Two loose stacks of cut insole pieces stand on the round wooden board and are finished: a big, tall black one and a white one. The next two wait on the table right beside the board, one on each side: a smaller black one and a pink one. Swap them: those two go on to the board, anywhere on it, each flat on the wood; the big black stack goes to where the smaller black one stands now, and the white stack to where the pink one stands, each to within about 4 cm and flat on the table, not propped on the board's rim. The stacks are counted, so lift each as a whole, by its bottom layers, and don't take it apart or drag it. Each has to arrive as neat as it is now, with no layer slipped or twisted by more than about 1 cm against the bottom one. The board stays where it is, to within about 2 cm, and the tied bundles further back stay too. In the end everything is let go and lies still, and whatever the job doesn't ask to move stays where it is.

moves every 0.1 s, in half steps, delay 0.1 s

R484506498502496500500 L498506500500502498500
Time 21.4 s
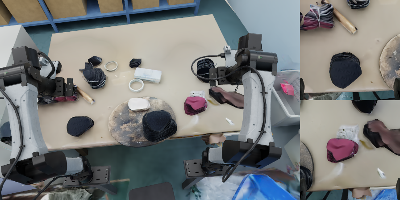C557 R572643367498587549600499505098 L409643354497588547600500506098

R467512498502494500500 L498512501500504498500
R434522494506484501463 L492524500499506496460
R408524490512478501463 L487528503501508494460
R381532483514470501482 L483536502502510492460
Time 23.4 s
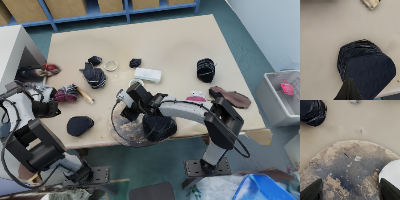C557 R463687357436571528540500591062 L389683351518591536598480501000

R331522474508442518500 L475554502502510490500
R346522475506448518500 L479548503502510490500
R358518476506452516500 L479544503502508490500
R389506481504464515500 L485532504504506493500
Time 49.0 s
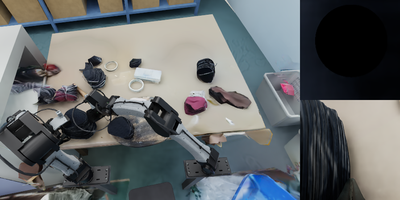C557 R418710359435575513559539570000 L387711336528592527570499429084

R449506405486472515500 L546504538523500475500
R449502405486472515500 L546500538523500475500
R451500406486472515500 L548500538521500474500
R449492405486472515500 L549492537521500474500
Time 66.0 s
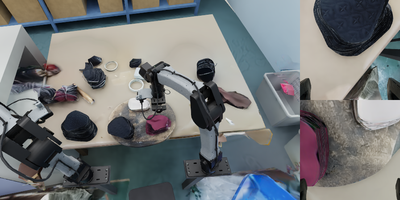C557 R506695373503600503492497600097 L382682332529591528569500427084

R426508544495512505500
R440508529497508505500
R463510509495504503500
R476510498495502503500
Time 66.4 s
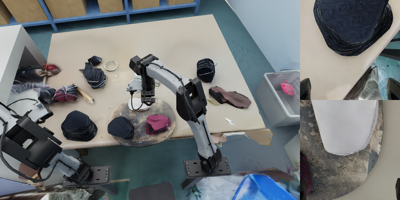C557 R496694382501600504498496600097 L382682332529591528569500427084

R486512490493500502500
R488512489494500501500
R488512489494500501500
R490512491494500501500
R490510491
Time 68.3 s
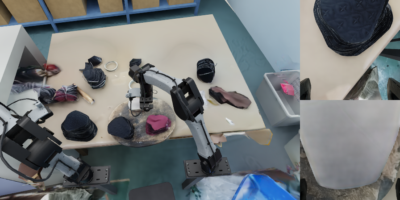C557 R493709381500600501497499600097 L382682332529591528569500427084

R477530492499496498500
R483518496
R487502503
R494496507
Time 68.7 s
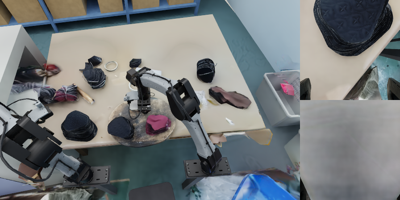C557 R491713379502600499495501600097 L382682332529591528569500427084

R497498505
R497498505
R497498505
R497498505
hold
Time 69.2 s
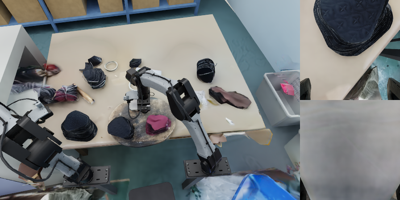C557 R490713380501600500495500600097 L382682332529591528569500427084

R500500502502500500495
R500502502500500500495
R502502500500500500492
R502502499500500500492
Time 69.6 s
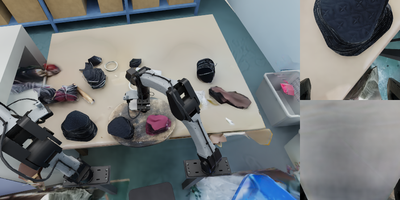C557 R490713380500600501495499600092 L382682332529591528569500427084

R502500499500500500492
R502502499500500500492
R503502497498500500492
R505502497498500500492
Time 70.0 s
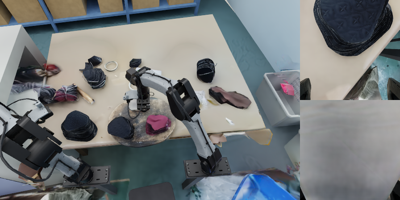C557 R489713381500600501495499600084 L382682332529591528569500427084

R505500497498500500492
R505500497498500500495
R505500497498500500495
R505490497498500500506
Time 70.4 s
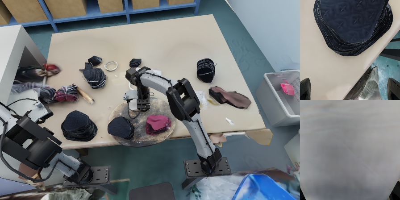C557 R489713381500600501495499600082 L382682332529591528569500427084

R503480497
R502460499
R499442504
R491436512505500505500
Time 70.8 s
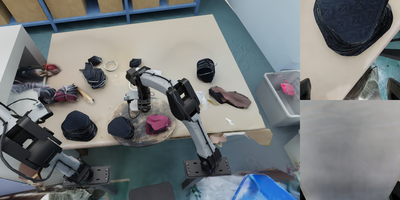C557 R491712379503600498495502600082 L382682332529591528569500427084

R488438516509500506500
R490454514507500506500
R491466510507500506500
R491472510507500506500
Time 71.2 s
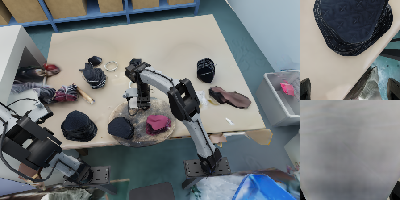C557 R491707379503600498495502600082 L382682332529591528569500427084

R493474511507500506500
R493474511507500506500
R494474509507500506500
R494474509507500506500
R494476509505500505500
R494476507505500503500
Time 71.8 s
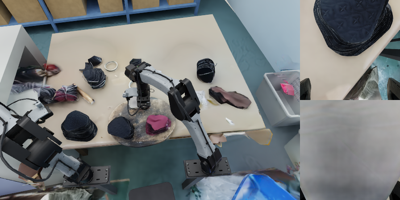C557 R490706380502600499495501600082 L382682332529591528569500427084

R497482505
R502490500
hold
R502502499
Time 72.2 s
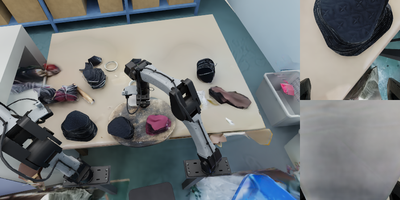C557 R489703381500600501495499600082 L382682332529591528569500427084

R502504499
hold
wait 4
R520506501500498500500
R539508499500496500500
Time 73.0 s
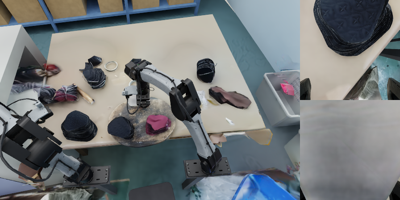C557 R490703380500600501495499600082 L382682332529591528569500427084

R576514494497494497500
R606518495497494497500
R629520494497494497500
R640518493495492497500
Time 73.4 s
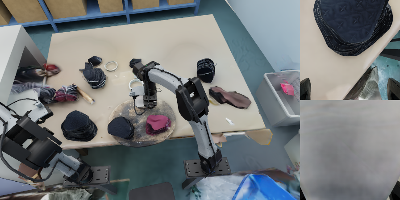C557 R501704380500600501496499600082 L382682332529591528569500427084

R642514491495490497500
R640514491496488499500
R641516489496488499500
R639516488496488499500
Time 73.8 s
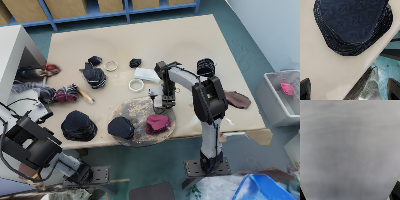C557 R525705380501600501497499600082 L382682332529591528569500427084

R637516488496488499500
R635516487496488499500
R629522486496488499500
R623528487496490499500
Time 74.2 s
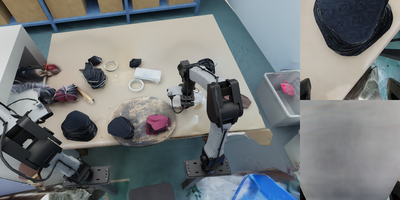C557 R548706381501600501498499600082 L382682332529591528569500427084

R603550484492490500500
R585568480490492500500
R559576477487494501500
R542584471484496500500
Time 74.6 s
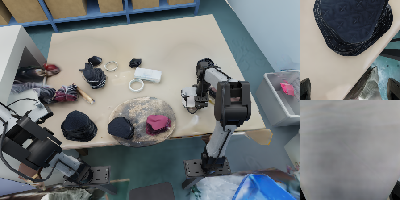C557 R565710382501600503499497600082 L382682332529591528569500427084

R522580468481496502500
R510572465481496502500
R503554470485496503500
R502544474487498501500
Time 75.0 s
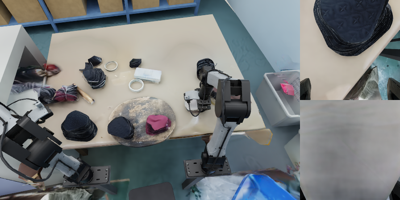C557 R569716381501600501499499600082 L382682332529591528569500427084

R502540474487498501500
R503540472487498501500
R503540472487498501500
R503540472487498501500
R501540471485498501500
R503540472485498501500
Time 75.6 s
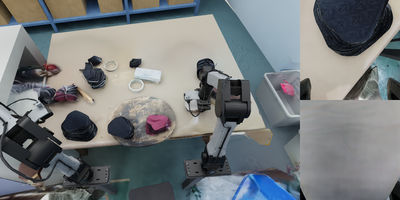C557 R569716381501600501499499600082 L382682332529591528569500427084

R502514490496498501500
R502488509504498499500
R502490509504498499516
R502490509504498499516
R502492507504498499510
R502492507
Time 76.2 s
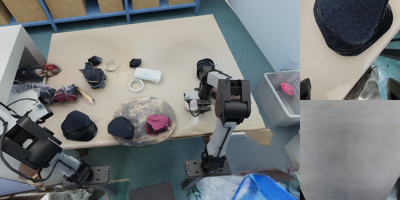C557 R569716381501600501498499600097 L382682332529591528569500427084

R502492507
R501492504
R514484510504496499500
R528476513504494499500
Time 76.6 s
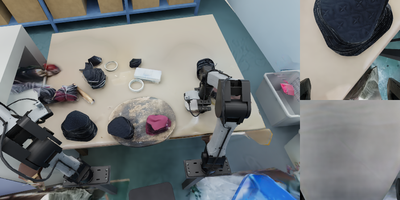C557 R569716382501600502498498600097 L382682332529591528569500427084

R538472513504496499500
R541470510
R531462501
R523452499502500500500
